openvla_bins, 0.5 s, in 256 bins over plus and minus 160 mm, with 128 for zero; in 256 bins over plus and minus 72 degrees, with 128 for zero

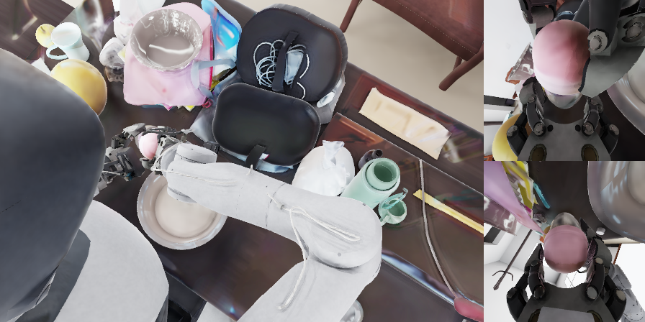R -209 -39 921, -45 -26 85, -27 95 15, 83. L -234 -52 962, 73 -55 40, 37 82 44, 78. Camera 1007, 0 -32 -95

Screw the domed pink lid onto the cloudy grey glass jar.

129 129 126 107 116 167 207 129 128 127 128 128 128 81
